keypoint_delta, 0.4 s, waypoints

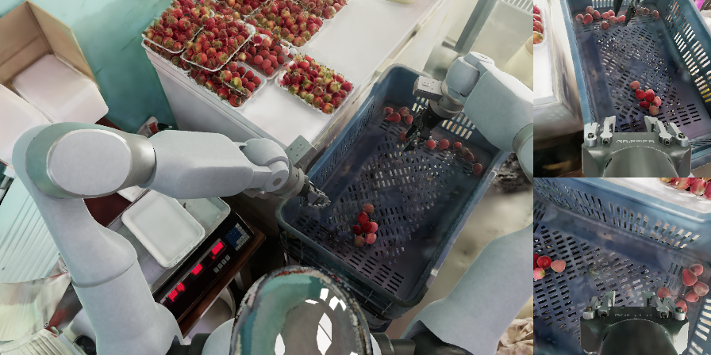R 361 1034 608, -20 98 4, 26 1 96, 44. L 113 963 419, 47 87 17, 58 -16 -80, 49. Camera 1277, -2 90 44, 100 2 0

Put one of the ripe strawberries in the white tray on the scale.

R500498499495499496498500504 L621606462494506517455515488
